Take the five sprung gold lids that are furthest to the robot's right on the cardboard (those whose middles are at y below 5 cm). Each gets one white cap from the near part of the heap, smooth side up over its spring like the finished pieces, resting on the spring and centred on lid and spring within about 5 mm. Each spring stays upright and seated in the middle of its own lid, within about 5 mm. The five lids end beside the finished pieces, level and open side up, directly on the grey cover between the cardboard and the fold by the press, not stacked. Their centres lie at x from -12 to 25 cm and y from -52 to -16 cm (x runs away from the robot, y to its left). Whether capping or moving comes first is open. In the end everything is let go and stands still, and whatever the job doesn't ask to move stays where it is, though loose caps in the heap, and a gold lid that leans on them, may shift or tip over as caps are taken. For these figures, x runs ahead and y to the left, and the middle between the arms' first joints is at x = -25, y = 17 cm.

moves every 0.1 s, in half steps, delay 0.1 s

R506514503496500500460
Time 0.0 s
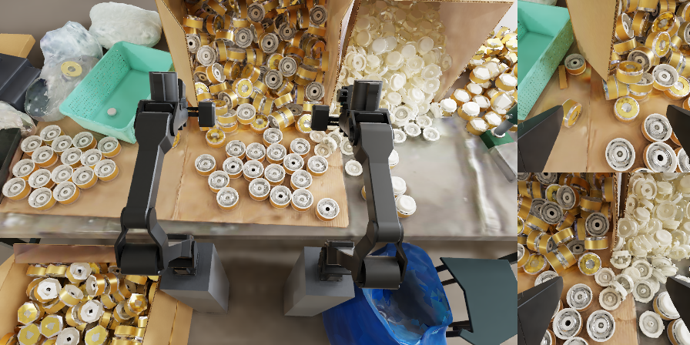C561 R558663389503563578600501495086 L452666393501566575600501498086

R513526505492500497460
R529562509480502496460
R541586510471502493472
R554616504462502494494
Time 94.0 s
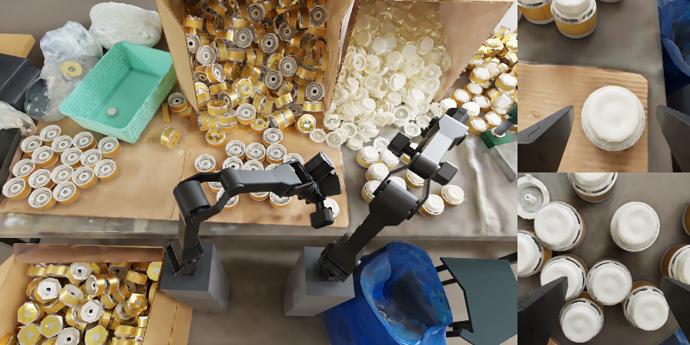C561 R618706371515597517575500434078 L556716345564576503506498400068

R375496487500470500500 L419416467
R378500479500470500500 L407412464
R385508468500470500505 L402412461
R389512462500470500505 L402412461
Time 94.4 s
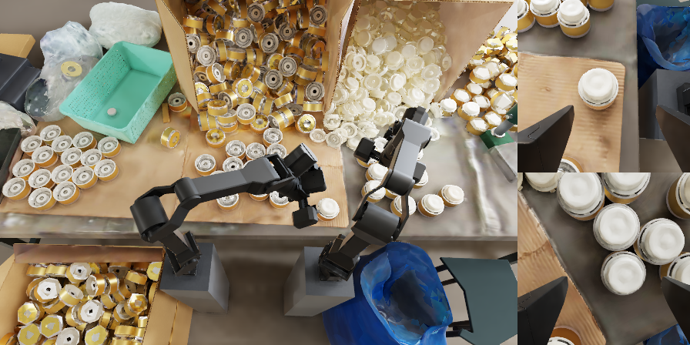C561 R592704367511597520587500452079 L540699339565576503507498400068

R397520451500470502500 L402410461
R405522450500470500500 L402410461
R414528442500472500500 L421428469
R418534439500472500500 L440446477
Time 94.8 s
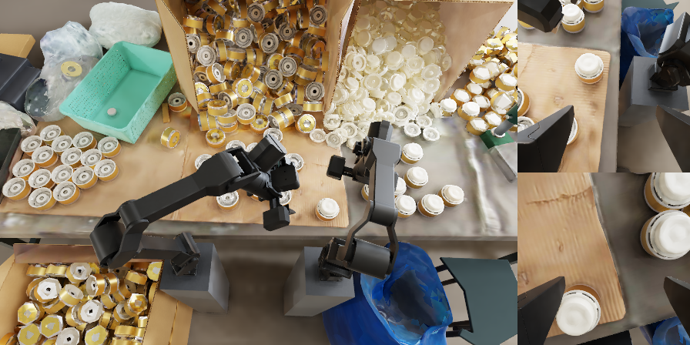C561 R572708357506597522596501471082 L521681331565576503507498400068

R434538441500474500500 L469470489
R444538444500474500500 L485486492
R462530460500480500500 L496496498
R475522471500486500500 L498496498
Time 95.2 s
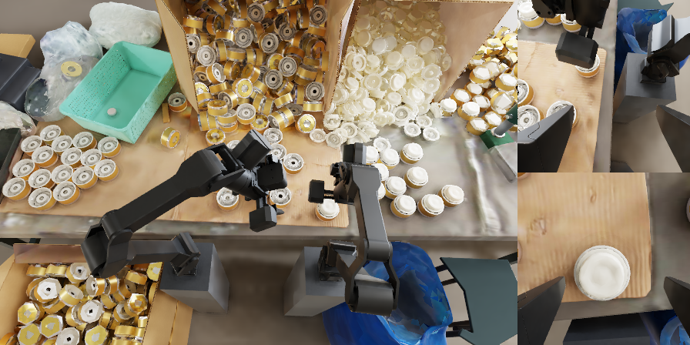C561 R559714346502597523599501489082 L516676329565576503506498400068

R488512485500494500500
R493506491
hold
hold
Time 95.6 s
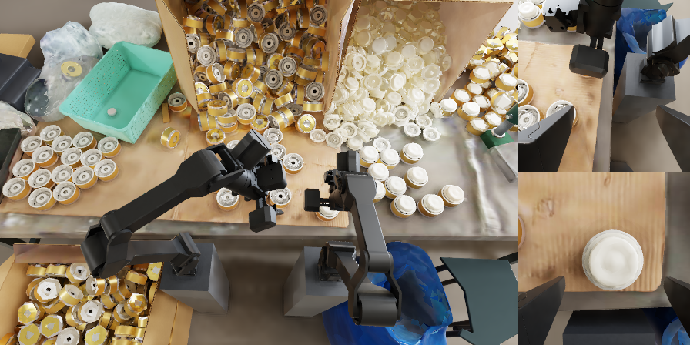C561 R557716343501597523600501494082 L515675329565576503506498400068

hold
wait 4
R500508504
R499518506
R501536510
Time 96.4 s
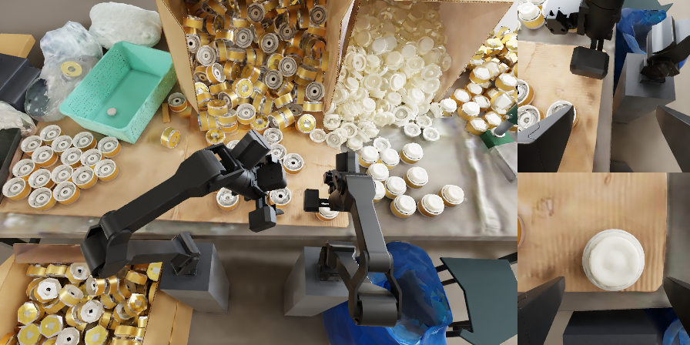C561 R557718343501597523600501494082 L515675329565576503506498400068

R501552510
R502558514
R502556514
R501540510
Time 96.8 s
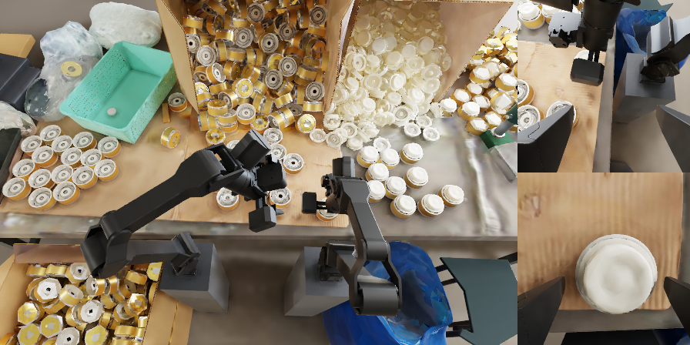C561 R557728345501597523600501494082 L515675329565576503506498400068

R499526506
R502512502500500500480
R500504500500498500480
R500500500500500500492
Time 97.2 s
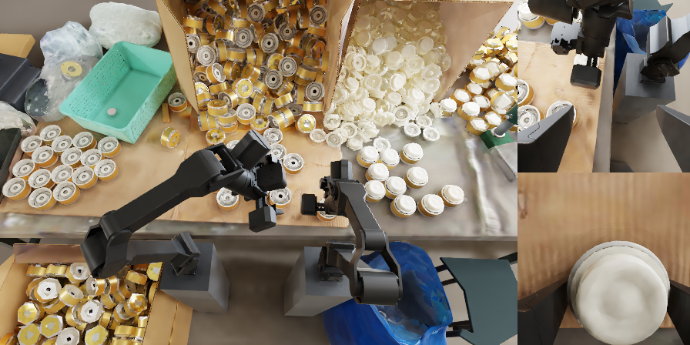C561 R557732346501597523600501494069 L515675329565576503506498400068

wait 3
R500500500500500500506
hold
R500486500
R500476500
R502448502
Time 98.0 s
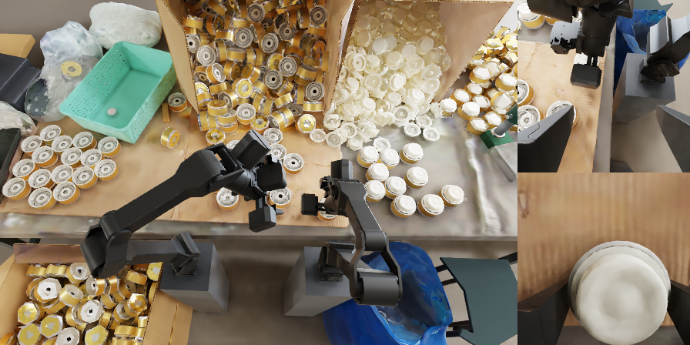C561 R557731346501597523600501494067 L515675329565576503506498400068

R504426500
R523428496500510500500
R543440493500520500500
R577466490500534500500
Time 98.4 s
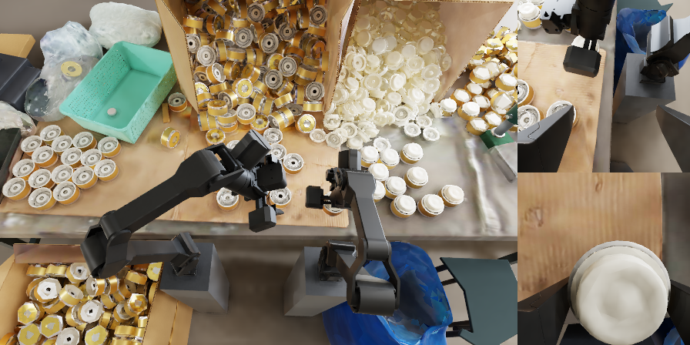C561 R560718346502598522599500489067 L515675329565576503506498400068

R600484487502544500500
R619496483500552500500
R626498483500556500500
R608504487500548500500
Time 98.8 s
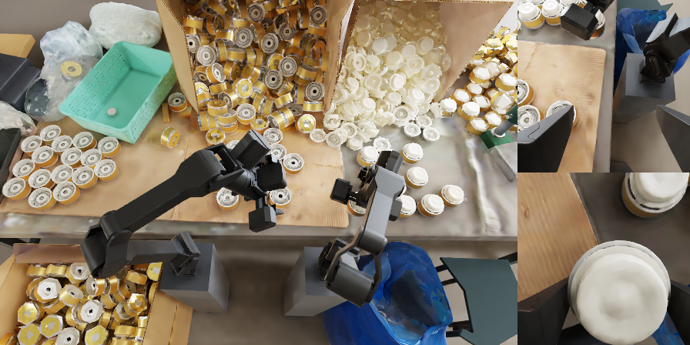C561 R581715343509598520591501458067 L515675329565576503506498400068

R586510489502540498500
R553534496500524500500
R532556497500514500500
R512562499
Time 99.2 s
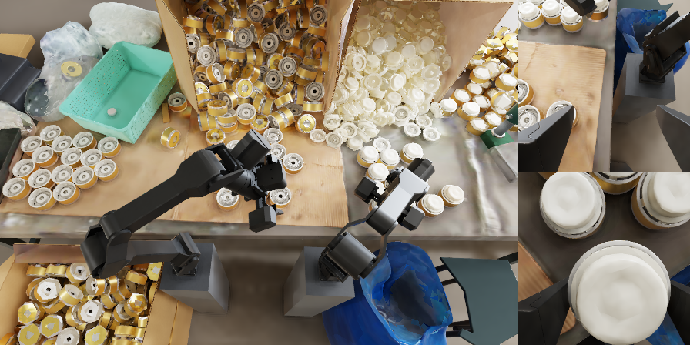C561 R596720342513597518578501438067 L515675329565576503506498400068

R504552500
R500532502
R500516500
R502504500
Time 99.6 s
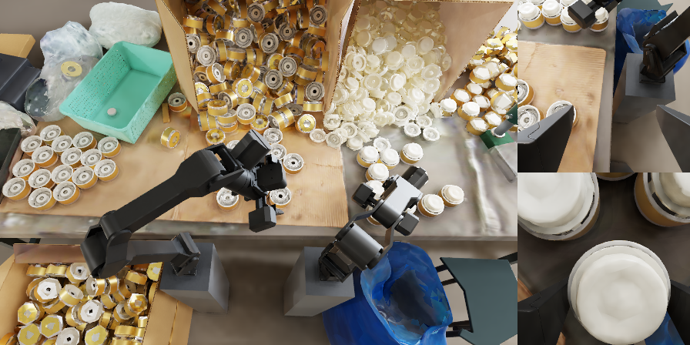C561 R596729341514597518578501437067 L515675329565576503506498400068

hold
hold
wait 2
R502506500
R500510502
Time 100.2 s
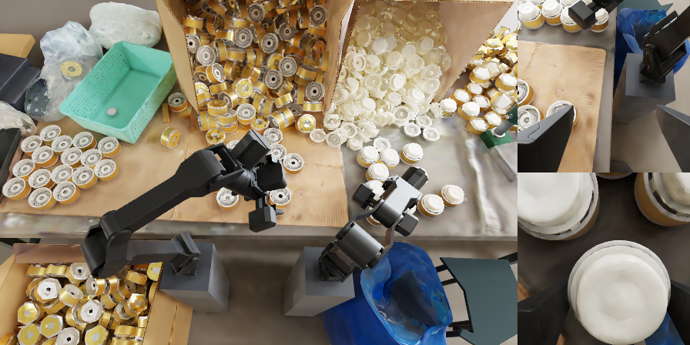C561 R597730341514597518578501437067 L515675329565576503506498400068

R500518502
R500522500
R498516498
R498506500
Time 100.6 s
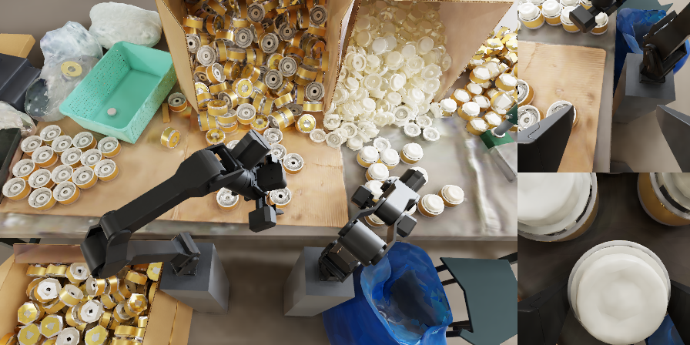C561 R597733341514597518578501437067 L515675329565576503506498400068

R500500500500500500514
R500500498500500500513
R500500498500500500507
hold
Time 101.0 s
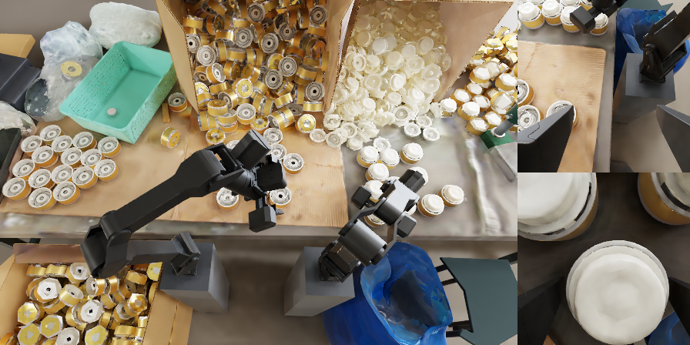C561 R597733341514597518577501437080 L515675329565576503506498400068

hold
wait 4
R500486500
R500472502
R498440498
